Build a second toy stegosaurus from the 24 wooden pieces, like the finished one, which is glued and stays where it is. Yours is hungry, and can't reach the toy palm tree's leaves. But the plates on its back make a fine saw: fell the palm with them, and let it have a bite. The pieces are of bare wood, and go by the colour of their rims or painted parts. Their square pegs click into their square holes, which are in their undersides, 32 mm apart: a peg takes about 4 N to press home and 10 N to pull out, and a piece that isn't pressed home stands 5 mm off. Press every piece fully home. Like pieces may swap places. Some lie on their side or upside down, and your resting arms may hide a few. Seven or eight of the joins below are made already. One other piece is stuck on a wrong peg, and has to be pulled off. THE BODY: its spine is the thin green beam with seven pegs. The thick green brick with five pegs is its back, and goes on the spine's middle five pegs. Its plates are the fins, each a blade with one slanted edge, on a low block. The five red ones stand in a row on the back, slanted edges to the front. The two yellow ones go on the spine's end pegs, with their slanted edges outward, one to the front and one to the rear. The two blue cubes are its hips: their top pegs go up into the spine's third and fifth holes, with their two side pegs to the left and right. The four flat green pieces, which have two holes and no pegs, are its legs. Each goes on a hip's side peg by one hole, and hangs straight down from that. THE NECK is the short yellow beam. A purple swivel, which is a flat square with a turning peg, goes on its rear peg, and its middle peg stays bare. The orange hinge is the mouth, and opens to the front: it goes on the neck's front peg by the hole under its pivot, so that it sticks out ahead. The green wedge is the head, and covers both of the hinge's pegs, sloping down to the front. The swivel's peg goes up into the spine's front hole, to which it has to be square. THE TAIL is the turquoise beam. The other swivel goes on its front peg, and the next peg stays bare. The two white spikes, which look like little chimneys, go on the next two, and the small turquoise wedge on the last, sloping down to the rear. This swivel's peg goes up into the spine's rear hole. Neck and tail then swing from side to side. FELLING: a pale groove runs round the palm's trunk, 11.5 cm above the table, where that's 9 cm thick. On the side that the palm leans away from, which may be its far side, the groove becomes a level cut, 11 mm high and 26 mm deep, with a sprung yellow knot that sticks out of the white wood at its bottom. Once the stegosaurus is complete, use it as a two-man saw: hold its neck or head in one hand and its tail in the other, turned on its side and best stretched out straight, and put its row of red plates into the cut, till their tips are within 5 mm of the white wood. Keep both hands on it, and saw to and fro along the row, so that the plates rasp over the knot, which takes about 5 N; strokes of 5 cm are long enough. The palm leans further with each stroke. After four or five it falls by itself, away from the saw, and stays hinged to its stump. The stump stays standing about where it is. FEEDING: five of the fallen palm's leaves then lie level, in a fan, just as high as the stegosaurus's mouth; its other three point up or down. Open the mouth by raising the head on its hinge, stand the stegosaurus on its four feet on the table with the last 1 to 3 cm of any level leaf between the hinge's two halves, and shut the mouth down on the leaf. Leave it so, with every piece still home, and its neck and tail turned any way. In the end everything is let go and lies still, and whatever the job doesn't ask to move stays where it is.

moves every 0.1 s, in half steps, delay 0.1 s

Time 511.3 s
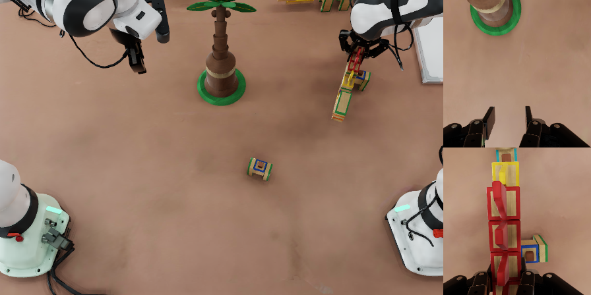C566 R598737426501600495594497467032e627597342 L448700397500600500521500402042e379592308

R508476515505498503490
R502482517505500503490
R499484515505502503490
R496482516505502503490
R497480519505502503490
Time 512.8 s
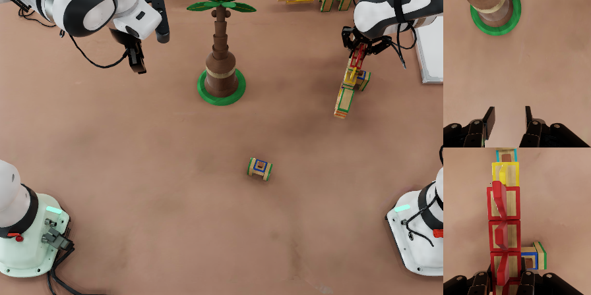C566 R600736429500600498595500468032e627597342 L448700397500600500521500402042e379592308

R500498491
R500500491
R499502493
R500502496
R500502496
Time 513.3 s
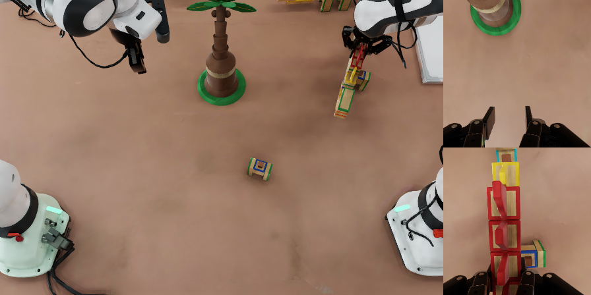C566 R600735429500600497595499468032e627597341 L448700397500600500521500402042e379592308

hold
hold
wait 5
R514496496
R525492491
R533490488
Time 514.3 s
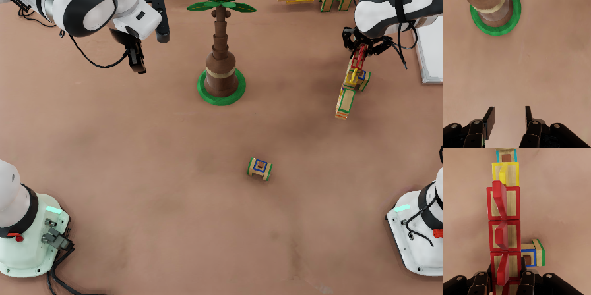C566 R601735428500600497595499468032e628596340 L448700397500600500521500402042e379592308

R532490487502498501490
R529496488
R523500490
R520506492
R513510498
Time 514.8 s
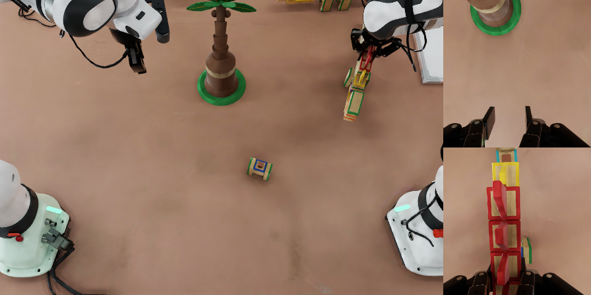C566 R605734425500600497595499469032e629595338 L448700397500600500521500402042e379592308

R508514502
R503514506
R503514508
R503514511
R503514511
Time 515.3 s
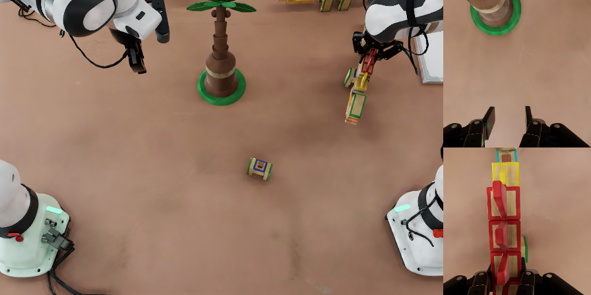C566 R606735424500600497595499469032e630595337 L448700397500600500521500402042e379592308

R502512513
R502512513
R502512513
R502512513
R502512510
